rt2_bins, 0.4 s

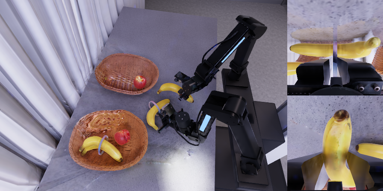R 279 -104 71, 33 -24 -91, 59 81 0, 37. L 386 26 46, 70 -58 -42, 64 77 0, 9. Camera 407 532 958, 7 -55 -83, -99 -13 0

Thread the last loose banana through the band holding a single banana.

0 133 140 125 127 128 183 255 128 128 128 128 128 128 255
